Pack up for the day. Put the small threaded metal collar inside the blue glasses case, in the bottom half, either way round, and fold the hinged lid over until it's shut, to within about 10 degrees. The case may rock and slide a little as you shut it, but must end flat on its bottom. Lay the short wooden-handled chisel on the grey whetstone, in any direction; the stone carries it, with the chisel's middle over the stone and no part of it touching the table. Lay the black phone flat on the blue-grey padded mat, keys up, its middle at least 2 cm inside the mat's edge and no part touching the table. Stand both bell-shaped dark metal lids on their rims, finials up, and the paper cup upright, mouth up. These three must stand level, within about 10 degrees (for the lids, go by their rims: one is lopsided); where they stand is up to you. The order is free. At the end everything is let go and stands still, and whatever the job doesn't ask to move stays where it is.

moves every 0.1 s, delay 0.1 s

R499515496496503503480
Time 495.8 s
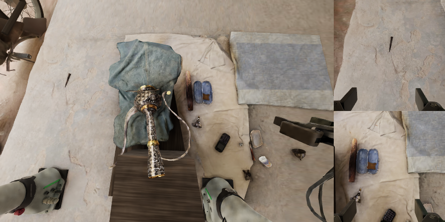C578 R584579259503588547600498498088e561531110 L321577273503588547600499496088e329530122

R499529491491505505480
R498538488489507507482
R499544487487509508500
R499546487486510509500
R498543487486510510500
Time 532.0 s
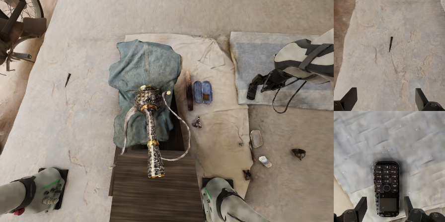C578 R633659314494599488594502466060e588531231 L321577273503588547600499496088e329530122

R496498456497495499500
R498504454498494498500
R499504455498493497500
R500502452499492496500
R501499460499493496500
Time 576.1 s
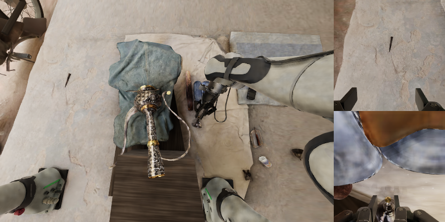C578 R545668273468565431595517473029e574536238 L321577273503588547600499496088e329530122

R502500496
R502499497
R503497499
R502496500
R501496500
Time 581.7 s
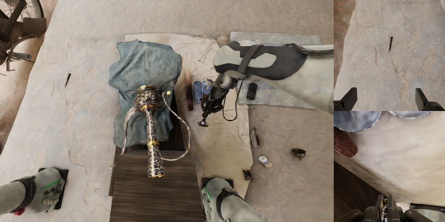C578 R549652272469565431595517474010e573527230 L321577273503588547600499496088e329530122

R497498501
R497498501
R497498501
R498498501
R499498501
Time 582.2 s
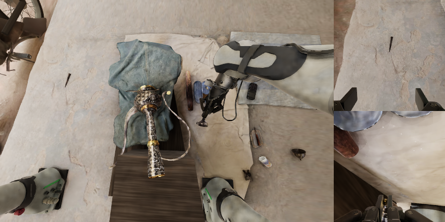C578 R548652272469565431595517473010e573527230 L321577273503588547600499496088e329530122

hold
hold
hold
hold
hold
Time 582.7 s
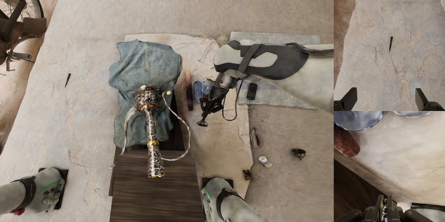C578 R548651272469565431595517473010e573527230 L321577273503588547600499496088e329530122

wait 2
R501500500503495506490
R503500501506490512490
R504500501508485517490
R506501502510483520490
R507501502511482520490
R508502502511482520490
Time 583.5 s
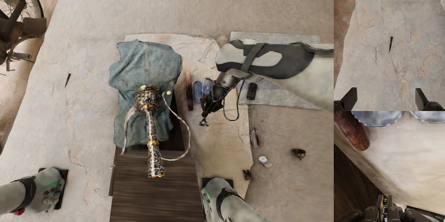C578 R548650273467565432593533486010e575527230 L321577273503588547600499496088e329530122

R508503502511482520490
R508504502512481520490
R509505502512481520490
R509505502512480519490
R509506502513480519490
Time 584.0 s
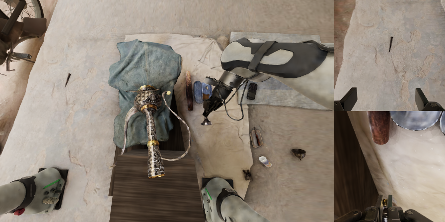C578 R550649273463565433582556508010e578526229 L321577273503588547600499496088e329530122

R510507502513480519490
R511508502513480519490
R511509502513480518490
R512510502514480518490
R512511502514480518490
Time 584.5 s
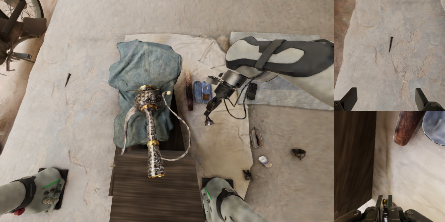C578 R551647274459564435562572532010e581526228 L321577273503588547600499496088e329530122

R512512501514479518490
R512512501514479517490
R512513501514479517490
R512514502514479517490
R513514502514479517490
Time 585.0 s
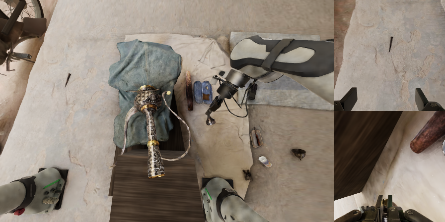C578 R552647275457564437535577553010e583526227 L321577273503588547600499496088e329530122

R513514502514479517490
R513514502515479517490
R512514503515479517490
R512515502515479517490
R512515502515479517490
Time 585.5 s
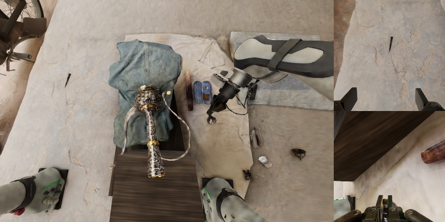C578 R554647275455564438505571570010e586527227 L321577273503588547600499496088e329530122

R512515502515479517490
R512516502515479517490
R511516502515480517490
R511516502515480517490
R511517502515480517490
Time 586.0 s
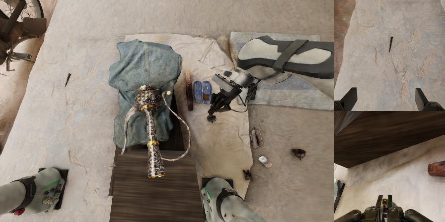C578 R556647276452564440475556579010e589527226 L321577273503588547600499496088e329530122

R511517502516479517490
R510517502516479517490
R509517502516479516490
R509518502516480516490
R509518502516480516490
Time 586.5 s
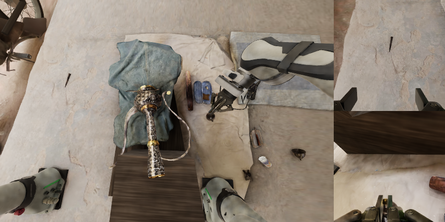C578 R557648276450563441449534579010e593528226 L321577273503588547600499496088e329530122

R508519502517480517490
R508519501517480517490
R508522501513484513490
R507524501510487508490
R507525501507490505490
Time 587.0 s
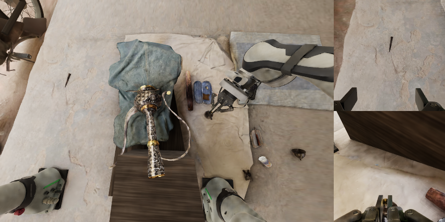C578 R558650277448563442431509572010e596530226 L321577273503588547600499496088e329530122

R506525501506492503490
R505524502506492503490
R506524502506493502490e515515506
R506522502505493502490e516516505
R506519502504494502490
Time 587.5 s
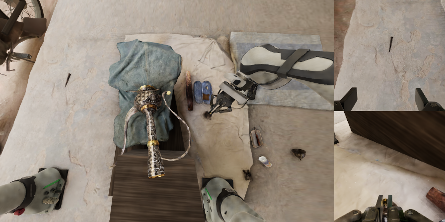C578 R558654277448563442427503569010e598532227 L321577273503588547600499496088e329530122

R506517502503495501490
R506515503503496501490
R505514503504496500490
R505513504504495500490
R505513503504495500490
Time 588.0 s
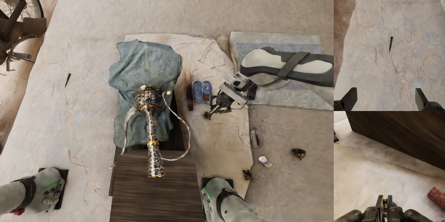C578 R559656276448563442427501568010e600534227 L321577273503588547600499496088e329530122

R504511502502496500490
R503508502
R502505502
R501501503
R501499503
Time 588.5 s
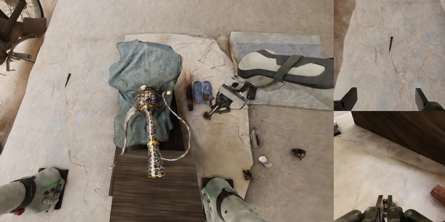C578 R559659276450564442424500565010e601535228 L321577273503588547600499496088e329530122

R501498503
R500499501
hold
R500499498
R500499498
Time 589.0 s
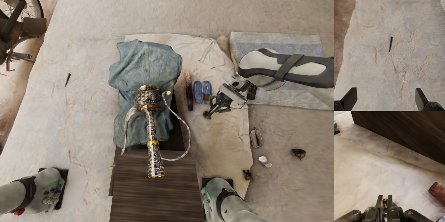C578 R560659278450565442424499565010e601536228 L321577273503588547600499496088e329530122

R500499498
R500499498
R500499498
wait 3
R500499500500500500516
R500499500500500500516
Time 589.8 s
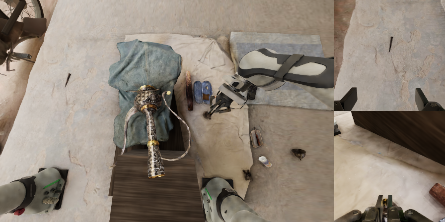C578 R560659277450564442424500565010e601536228 L321577273503588547600499496088e329530122

R500499500500500500516
R500499500500500500506
hold
hold
R504482506
R509464511
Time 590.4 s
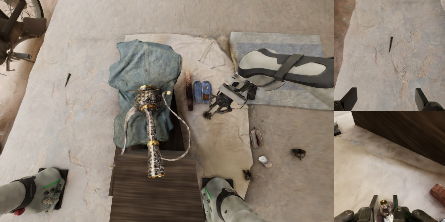C578 R560658277450564441424500565025e601535228 L321577273503588547600499496088e329530122

R512448515
R515437518
R506455526502506494500
R495477535503510490500
R487496534502512489500
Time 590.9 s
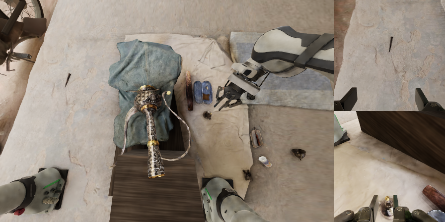C578 R565643284453566442423502564025e599532226 L321577273503588547600499496088e329530122

R481509537502513488500
R480515542502514487500
R483516541502513488500
R485518544503513488500
R487519547503514487500
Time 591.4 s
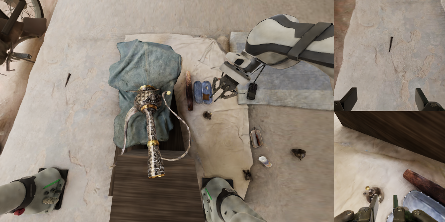C578 R559644296456575450433511574025e595532228 L321577273503588547600499496088e329530122

R491519543503513488500
R491519545503514488500
R490520548504514487500
R491519544504513488500
R490519546504514488500
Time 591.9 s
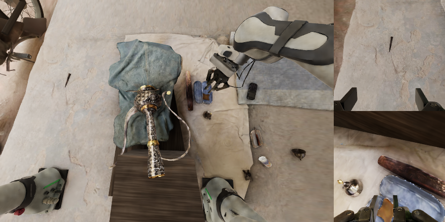C578 R555649310461583459448516584025e591536233 L321577273503588547600499496088e329530122

R490518545504514489500
R492518544504514489500
R495514534503510492500
R496513530503509493500
R497512527503509494500
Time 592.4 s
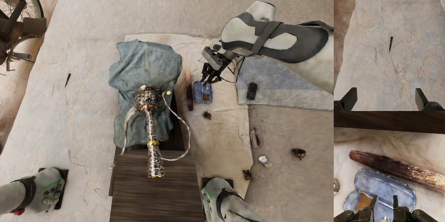C578 R551653323466588467461519590025e586540238 L321577273503588547600499496088e329530122

R498511526504509494500
R498511523503508495500
R498510521503507495500
R498509519502506496500
R499509518502505496500
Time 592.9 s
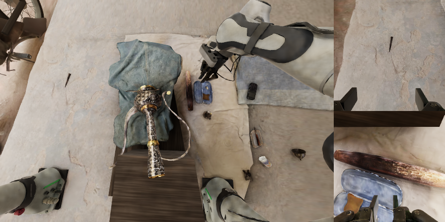C578 R549655329468591472469518593025e584543240 L321577273503588547600499496088e329530122

R499509518503505496500
R499509518503505496500
R499508515502505496500
R500507512502504497500
R501506510502503498500
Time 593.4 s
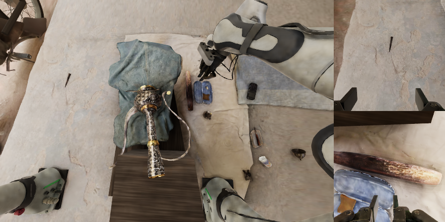C578 R548656332470592474473518595025e582544242 L321577273503588547600499496088e329530122

R502506509502503498500
R502505508501503498500
R502505508501503498500
R501505507
R500504505
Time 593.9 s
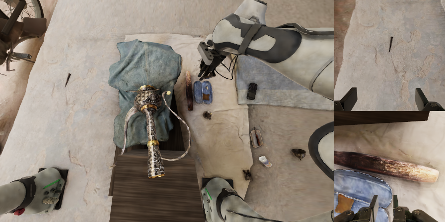C578 R549657333471592475475517595025e582545242 L321577273503588547600499496088e329530122

R500502503
hold
hold
hold
hold
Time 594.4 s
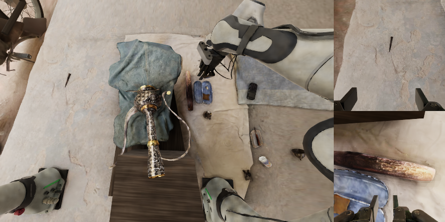C578 R549658335471593476476517596025e581546243 L321577273503588547600499496088e329530122

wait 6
R498507496500500500494
R497513495500500500494
R495518493500500500495
R495520493
R495519494
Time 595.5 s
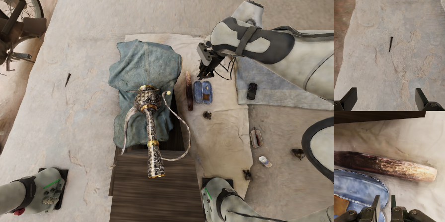C578 R548660334471593476476517595020e581546243 L321577273503588547600499496088e329530122

R496516495
R496514495
R497513495
R497512495
R497511496
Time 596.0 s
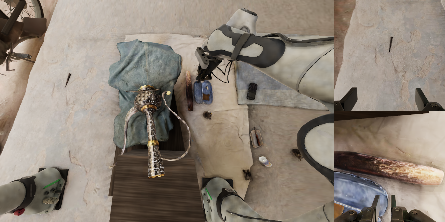C578 R547665333471592476476518595020e581548244 L321577273503588547600499496088e329530122

R498508496
R498506497
R499504497
R499503498
R499503498
R499503498
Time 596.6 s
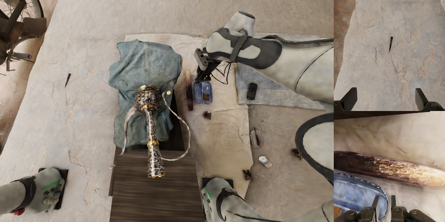C578 R546666332471592476476518595020e581548244 L321577273503588547600499496088e329530122

R500503497
R500502497
R501500498
R501498499
R501497499
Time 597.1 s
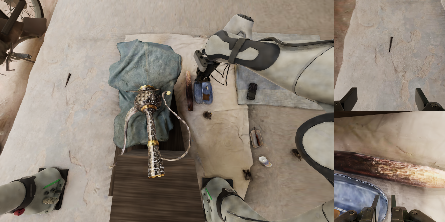C578 R546668332471593476476517596020e581548244 L321577273503588547600499496088e329530122

R501497499
R501497499
R501497499
R500498499
hold
hold
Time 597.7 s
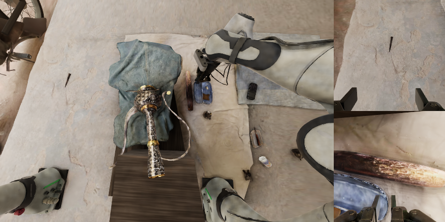C578 R546667332471593477476517596020e581548244 L321577273503588547600499496088e329530122

hold
hold
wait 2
R500500500500501501480
R500500500500501501480
R500500500500501501482
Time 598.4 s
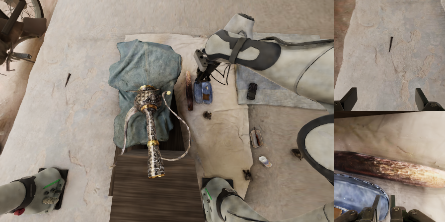C578 R546667332471593476476517596011e581548244 L321577273503588547600499496088e329530122

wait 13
R498500499
R498500499
R498500499
hold
hold
hold
hold
hold
R510499506500507500497
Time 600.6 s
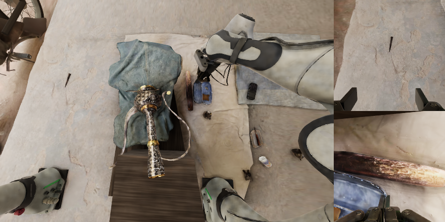C578 R546667332470593477477517596003e582547244 L321577273503588547600499496088e329530122

R521499511500515500497
R531499514500523499497
R539500516499527499497
R541500514499528498497
R540500512499528498497
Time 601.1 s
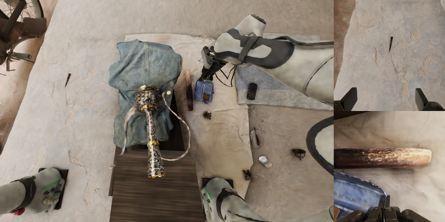C578 R553667336464592484496516599003e585547243 L321577273503588547600499496088e329530122

R527499508499521497497
R524499505499519497497
R521499504499518497497
R520499505499517497497
R517498503499513498497
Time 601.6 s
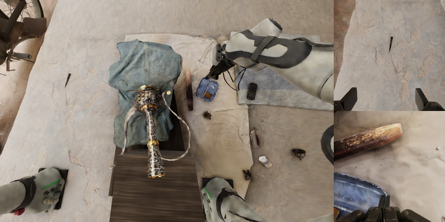C578 R563667339461592493522516596003e589546240 L321577273503588547600499496088e329530122

R516498502498512498497
R515498502498511498497
R514499502499511498497
R514499502499510498497
R513499502499510498497
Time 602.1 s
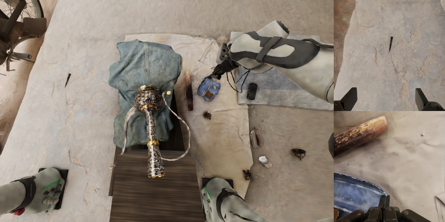C578 R568667340461592498534517592003e591544239 L321577273503588547600499496088e329530122

R514498502499510498497
R512498502499508498497
R509498501499506498497
R506498501499504498497
R504498501499503498497
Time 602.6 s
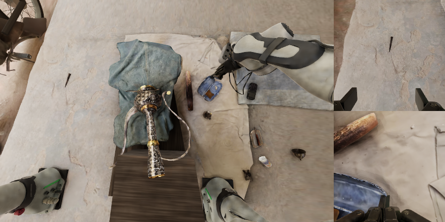C578 R571667340461592501542517589003e591543238 L321577273503588547600499496088e329530122

R503498501499502498497
R503498501499502498497
R502498501
hold
hold
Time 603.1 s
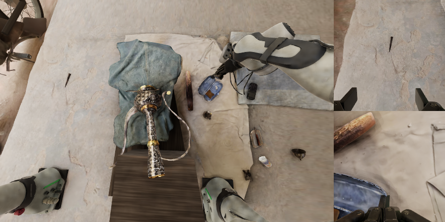C578 R572667340461592501544517588003e591543238 L321577273503588547600499496088e329530122

hold
hold
hold
hold
hold
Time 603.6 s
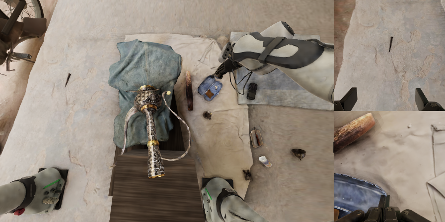C578 R572667340462593501544517588003e590543238 L321577273503588547600499496088e329530122

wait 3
R500500500500500500517
R500500500500500500517
R500500500500500500517
R500500500500500500505
R507485500
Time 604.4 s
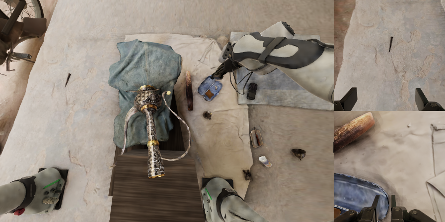C578 R572667340462593501544517588020e590542238 L321577273503588547600499496088e329530122

R513469500
R511469500497498494500
R507473500493497487500
R501484501491496481500
R496493505490495477500
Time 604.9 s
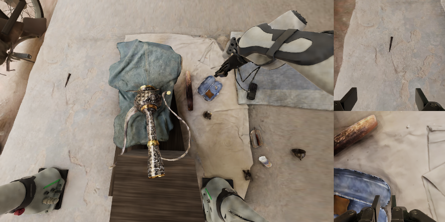C578 R575658339468595498544517588020e588539236 L321577273503588547600499496088e329530122

R493499508489495476500
R496501509489495475500
R499503512489495476500
R501506514489495476500
R502509516489495476500
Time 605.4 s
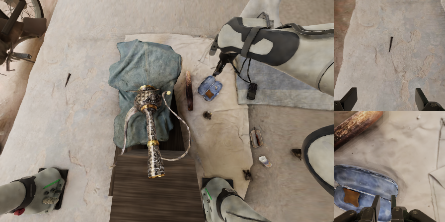C578 R571654338496598483544517588020e575540240 L321577273503588547600499496088e329530122

R501511517489495476500
R500513518489495476500
R500513518489495476500
R501513518493496483500
R503513517496498489500
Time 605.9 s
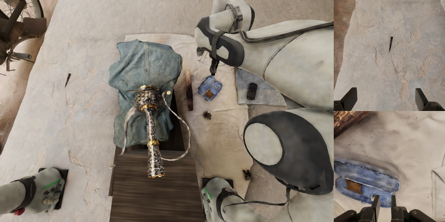C578 R569654339524592469543518588020e564553247 L321577273503588547600499496088e329530122

R506512515499499494500
R510508511500499496500
R510505509
R507504506
R504504506
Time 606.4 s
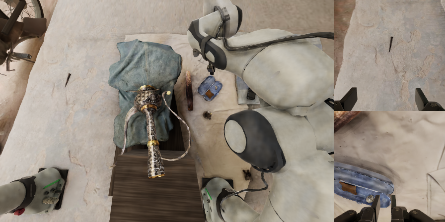C578 R569656341530589467544518588020e560562251 L321577273503588547600499496088e329530122

R502503506
R500501506
R499499504
R498497502
R498497500
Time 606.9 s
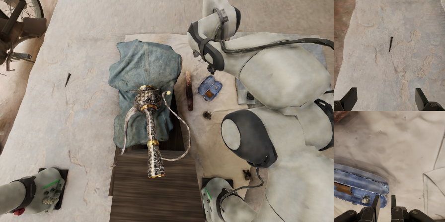C578 R570658343532589468544516588020e560566251 L321577273503588547600499496088e329530122

R498498499
R499499498
R500499498
R500499498
R500499498
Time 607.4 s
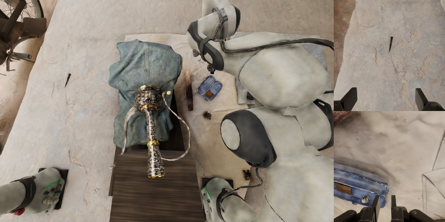C578 R570657343532589468543517589020e560566251 L321577273503588547600499496088e329530122

R500499498
R500499498
R501499498
R501499498
R501499498
R503507495
R506513493
R507517493500501501500
R507518494
R507515496
R505512497
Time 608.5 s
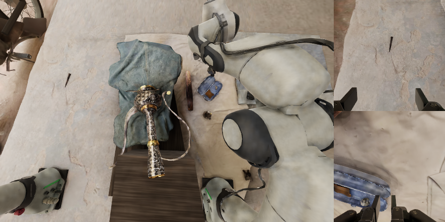C578 R572662341532589466543518589020e561565251 L321577273503588547600499496088e329530122

R503510498
R503509498
R503509498
R503509499
R502506500
